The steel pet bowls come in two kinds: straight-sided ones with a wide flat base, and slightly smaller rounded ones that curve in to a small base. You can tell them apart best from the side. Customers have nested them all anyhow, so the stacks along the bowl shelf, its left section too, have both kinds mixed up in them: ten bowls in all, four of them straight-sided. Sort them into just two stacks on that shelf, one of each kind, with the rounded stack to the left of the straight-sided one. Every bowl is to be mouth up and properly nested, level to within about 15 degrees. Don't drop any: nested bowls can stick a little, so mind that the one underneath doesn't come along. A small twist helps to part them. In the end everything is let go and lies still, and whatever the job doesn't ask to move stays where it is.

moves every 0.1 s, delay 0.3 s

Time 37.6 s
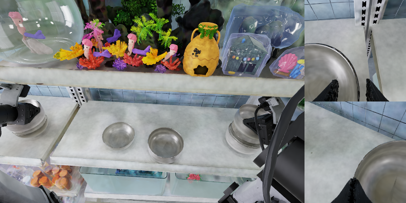C543 R576600334457556571586502550002 L389607349507563577599503489033

R483489495511497488499
R471493492513495488499
R464496493514494487499
R471499496511495490499
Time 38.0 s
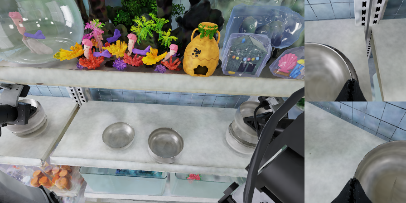C543 R575598334460555573586496551002 L389607349507563577599503489003

R470500498507495493499 L502499498499502499498
R469502499504497497499 L504498497499505499498
R462505497502497499499 L506497496499507499498
R471505497 L506497497499507499498
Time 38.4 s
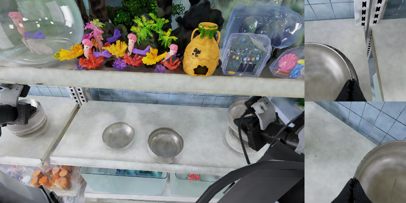C543 R564594330463550578581477554002 L389607349507563577599503489003

R475507498497501501499 L505496497499507498498
R475509499494503503499 L503495496500506498498
R469512499492502504499 L502493496500507498498
R480510501493505503499 L503493497500506499498
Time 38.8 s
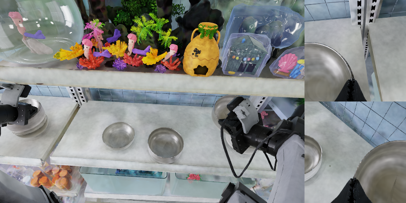C543 R550593327457546577576473559002 L390607348510564577599503485003

R486508505493508503499 L503491497500506499498
R490509508492510503499 L503490497501506499498
R488508509494509503499 L502489497501506498498
R492505511496510502499 L501489498501505498498
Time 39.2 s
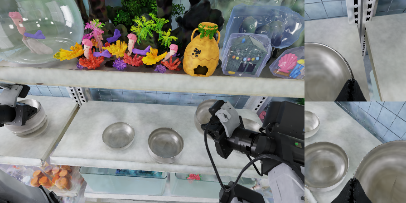C543 R536594323447549569571481568002 L390606347513564575598501482003

R503502516500512500499 L500484500502504500498
R510499518503513499499 L499480501503503501498
R513497519506512498499 L498478502503503501498
R512496518507510497499 L496476503504503502498
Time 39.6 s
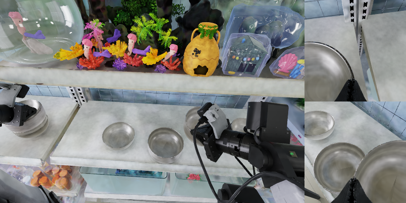C543 R528597320442554561570493572002 L391606346517565574598499479003

R511496518507508497499 L496475504505503503498
R511496518507507497499 L496477504505502503498
R509495516507506497499 L495476504505502504498
R507493514507505497499 L494475504506502504498
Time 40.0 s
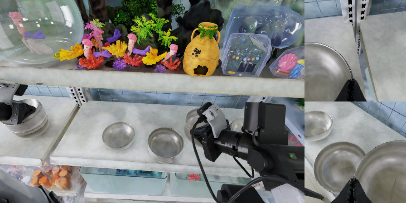C543 R528598320445555563573496568002 L391604346518566573598497478003

R505493511506503498499 L494476504506502504498
R502493508505501499499 L495479504506502504498
R500495504504500499499 L496481504506502504498
R500497502 L496481504506502504498
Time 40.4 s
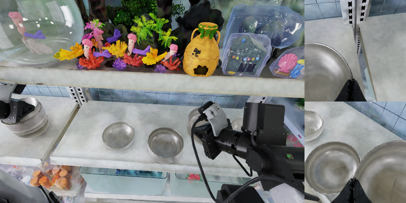C543 R530598323450555567577493564002 L391602346518566573598497478003

L495481504506502504498
L495481504506502504498
L496483504505502504498
L498487502504502503498
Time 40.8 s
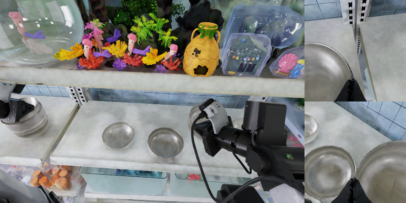C543 R531597325451553569577489563002 L391601346518566573598497478003

L500492501502501502498
L500495500
L500496499
L500496499
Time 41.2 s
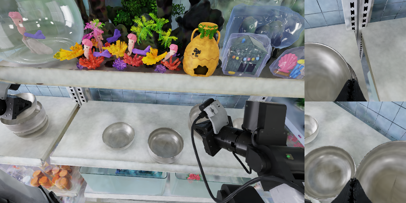C543 R531597325451553569577489563002 L389598347518563575597500477003

L500497500
hold
hold
hold
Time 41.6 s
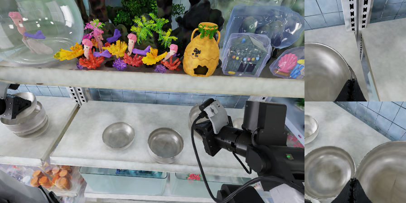C543 R531597325451553570577489563002 L389597347518563575597501476003

hold
R487501497497498501499 L500499499502501503498
R474502495495497501499 L500498499504503506498
R464503494493498501499 L501497498506504508498
R465502500493503501499 L502499497507505509498
R477501508495509501499 L502503498506505507498
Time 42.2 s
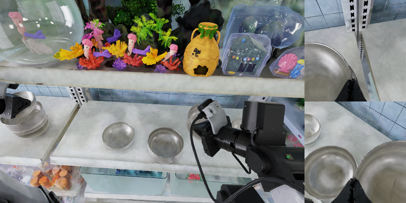C543 R528597323448554567574490566002 L389596347517563576597502476003

R479501512496512501499 L503504498507505508498
R476499513498513502499 L504503498508506510498
R472499511499512502499 L507502496509507512498
R472500511500511503499 L508500496510508513498
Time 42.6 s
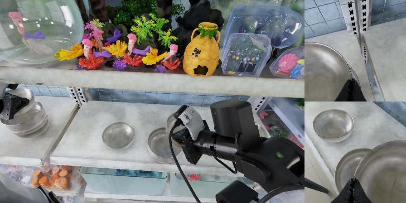C543 R514600317440559553564496577002 L390594346516560578596510473003

R478500514501513504499 L513500495510509514498
R481501515501513504499 L517500494510510514498
R487504514501512504499 L528500493509510513498
R492508513501510503499 L537499493508511512498
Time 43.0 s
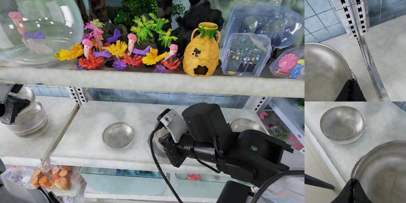C543 R503604315442564550565499576002 L392594344515556582592522469003

R498507512502509502499 L535501495506509510498
R499506511502508502499 L538503497503508506498
R500506510503506502499 L540508497500507502498
R501508509503506501499 L545507497499507501498
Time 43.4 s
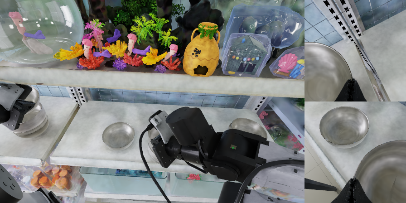C543 R498607316444565551569502573002 L400592341514552584586535464003

R502506508502505500499 L530511497498503500498
R502504509502505500499 L528517495494500497498
R502505508502505501499 L531522494491498495498
R502508508502505500499 L540523493490499494498
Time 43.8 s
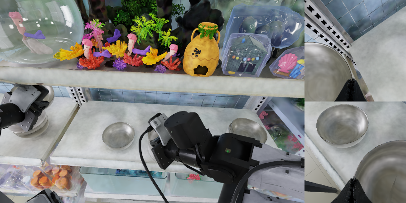C543 R498610317444564552570503571002 L414589340521549585580541457003

R503507507502505500499 L528520493491498494498
R503508507501505499499 L525521493491496494498
R504509506501505499499 L525524493490496494498
R504510505500504498499 L530525493490497494498
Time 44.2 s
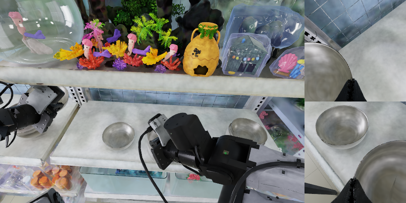C543 R497611317444563553570503571002 L426590338526550583578539451003

R505511504500504498499 L526522494491497495498
R505510504500504498499 L517520496491495496498
R505509503499504498499 L512521497492494497498
R504506504500504498499 L509520498493494497498
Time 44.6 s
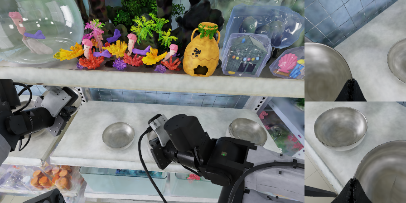C543 R497611318443562555571502571002 L437592336531552579578534447003

R503503504500504499499 L506519498494495498498
R503503504500504499499 L504516500495495499498
R503502504500503499499 L504515500495495499498
R503502504 L504515500495496499498
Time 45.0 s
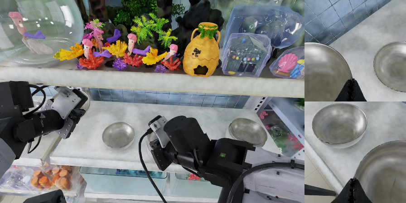C543 R497613318444563554571502570002 L443594334533555577579529445003

R502501503 L504515500496496500498
R502500503 L502516500496496500498
R502500502 L500515500496496500498
L497514502497495501498
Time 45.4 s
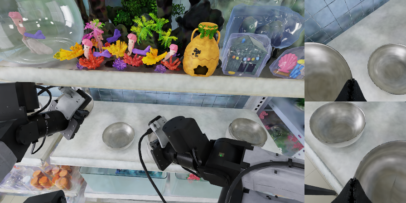C543 R498614318445563555572502569002 L446594334534555576579526445003

L496513502497496501498
L497513502497496501498
L496513502497496501498
L496513502497496501498
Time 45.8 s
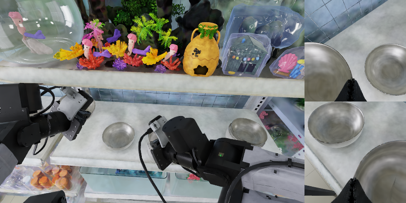C543 R498614318446563555573502569002 L447595334534556575580525445003

L497510502498497501498
L497505503
L498501504
L499499504
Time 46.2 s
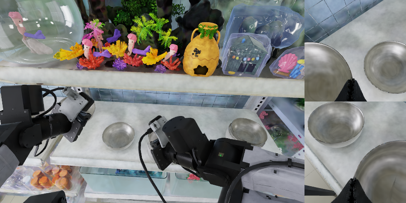C543 R498614318446563555573502569002 L447597333533558574581524446003

L500499504
L500499502
hold
hold
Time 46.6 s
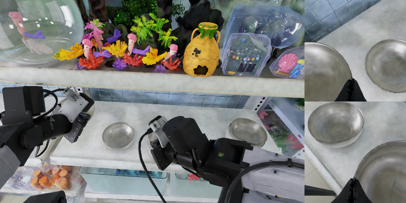C543 R498614318446563555573502569002 L446598334531558575581525447003

hold
hold
hold
hold
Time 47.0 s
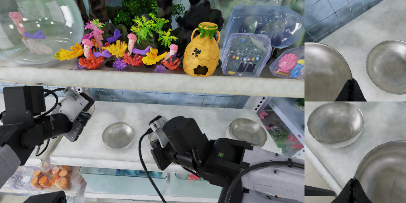C543 R498614318446563556573502569002 L446598334531558575581525447003

R499500500500500500533 L513503497498501498498
R499499500500500500533 L526505495496501496498
R500500500500500500521 L537508493494501494498
L538507493493499494498
L529504496494495495498
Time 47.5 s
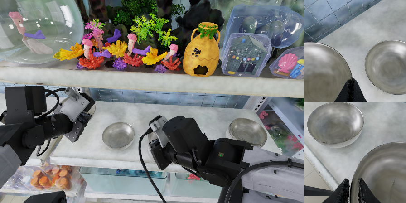C543 R498613319446563556573502569023 L448599334533559574580523445003

R502491497 L527505499495494495498
R504483495 L528508500494493495498
R504483495 L519507502496493497498
R508478496499502499500 L517508503497493497498
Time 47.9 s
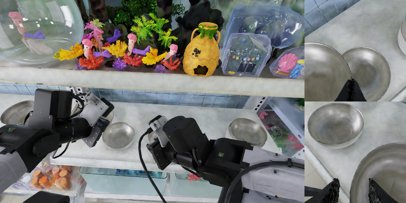C543 R498613319446563556573502569034 L463602330542562566577515438003

R515479497498504497500 L517509504497492497498
R528481500497507496500 L517510504498493497498
R539485504496510496500 L516510503499495497498
R541493504495510495500 L508508505501494498498
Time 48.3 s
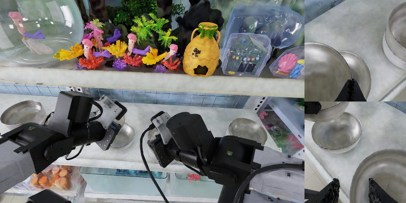C543 R499608319445561557573502568034 L472605329544565562577509437003

R541501501494508495500 L505507506501494499498
R539504498494506495500 L504506506502495499498
R541504498494506496500 L503508506502496499498
R526504494495501496500 L500505505502496499498
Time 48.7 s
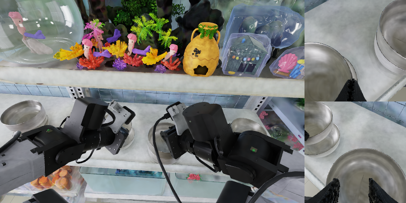C543 R510601323454560566583501556034 L478610327544567560578504437003

R524506493494500497500 L499505505502497500498
R526506494494500497500 L499504506502497500498
R535505497495504498500 L499506505502497500498
R521504494496499499500 L499505504501497500498
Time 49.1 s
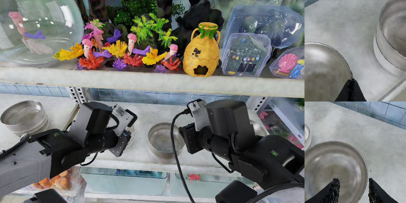C543 R524601326465561571590500543034 L479613328544567560579503438003

R517505493496497500500 L499504504502497500498
R519506494496498501500 L499503505502498500498
R529507497497502501500 L498506504502498501498
R515505495497498502500 L498504504
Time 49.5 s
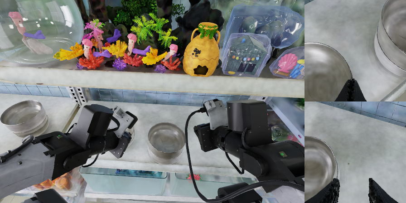C543 R537602328477563574595498531034 L479616328544567560579503439003

R512506497498495502500 L498503504
R514508499498496502500 L498503504502498500498
R526508501498500502500 L498504504502498501498
R515506501499497503500 L498504503
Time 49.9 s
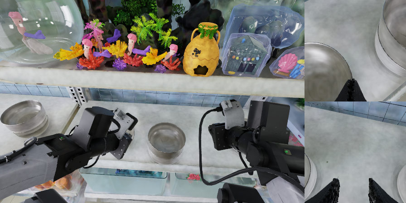C543 R550602329486563576598496521034 L480618328544566560579503439003

R514505503501496503500 L498501504
R516502505503496503500 L498500503
R521501506504498503500 L497500503
R517501506504498502500 L497500503
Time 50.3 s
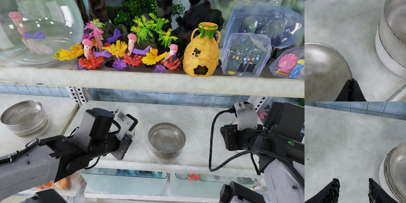C543 R561605329494565576599496512034 L480619328544566561579503439003

R505498507505495502500 L497500502
R502497506505494502500 L498500502
R503500504503495504500 L498500502
R504502503502497505500
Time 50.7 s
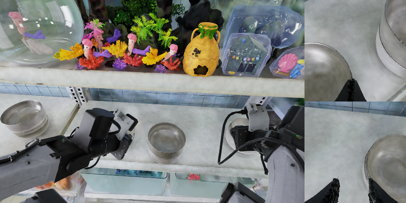C543 R570607329498565576600496505034 L480619328544566561579503439003

R501501503502496505500
R499498504503496504500
R499498504503496504500
R499498504503496504500
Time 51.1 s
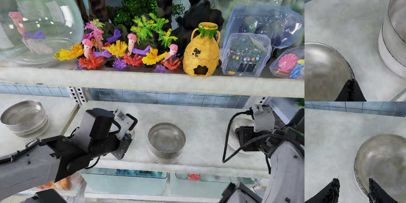C543 R575608329500565576600496503034 L479619329543566562580504440003

R500498504503496504500
R498497504503496504500
R495496504503496504500
R492495504504495504500
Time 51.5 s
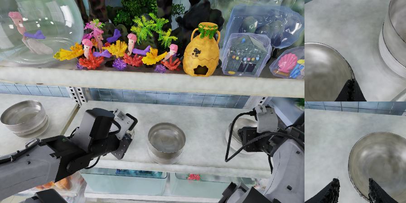C543 R577609329501565576600497502034 L479619329543566562580504440003

R491494504504495504500
R491494504503495504500
R491495504503495504500
R492496503502496503500
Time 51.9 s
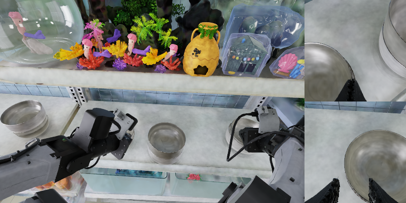C543 R579610329501565576600498501034 L479619329543566562580504440003

R494496502502497503500
R496497501
R497498500
hold
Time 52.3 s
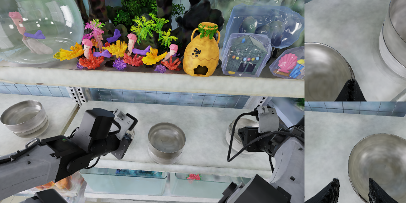C543 R577609330497563578600500504034 L479619329543566562580504440003

hold
R500502499
hold
hold
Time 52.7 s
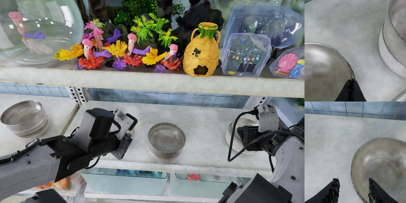C543 R577608331495562579600501506034 L479619329543566562580504440003

hold
R500504509497500499500 L500500499500500500532
R499508518495500499500 L500499500500500500532
R499511525494501499500 L500499499500500500522
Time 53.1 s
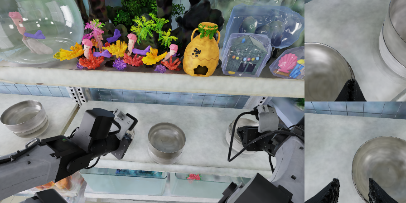C543 R576608331495562578600501506034 L479619329543566562580504440003

R505513526494504498500
R510512521497506496500 L499490497
R513511518500507495500 L497480495
R513510514502506495500 L491471495499498499500
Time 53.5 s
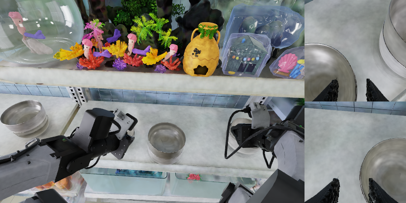C543 R573612334489567574599505510034 L479619329543565562580505441033

R510514510502505496500 L486465496499495499500
R506514505501504497500 L474471498496492499500
R503511503500503498500 L462481499494488499500
R503507503500503498500 L461489498493489499500
